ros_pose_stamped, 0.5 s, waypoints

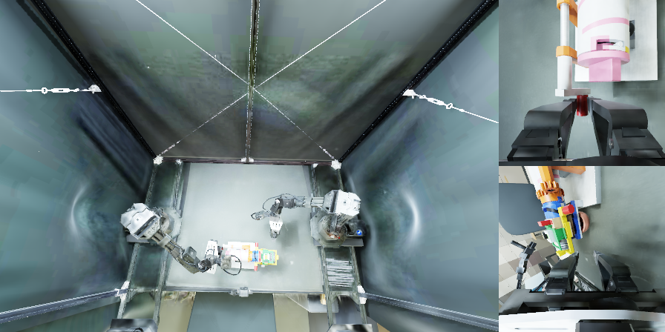R -57 -147 97, -73 12 -67, 65 -18 -74, 29. L -121 131 87, 38 -39 -84, -91 3 -42, 11. Camera -196 16 1252, 43 -2 -90, 1 -100 3
right_pose: {position: {x: -0.0571, y: -0.1472, z: 0.0974}, orientation: {x: -0.718, y: -0.565, z: 0.275, w: 0.300}}
right_gripper: {position: 0.0295}
left_pose: {position: {x: -0.1214, y: 0.1305, z: 0.0872}, orientation: {x: -0.637, y: 0.717, z: -0.281, w: 0.013}}
left_gripper: {position: 0.0113}

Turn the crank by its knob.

right_pose: {position: {x: -0.0564, y: -0.1471, z: 0.0975}, orientation: {x: -0.718, y: -0.565, z: 0.275, w: 0.300}}
right_gripper: {position: 0.0298}
left_pose: {position: {x: -0.0953, y: 0.1288, z: 0.0899}, orientation: {x: -0.638, y: 0.718, z: -0.278, w: 0.015}}
left_gripper: {position: 0.0054}
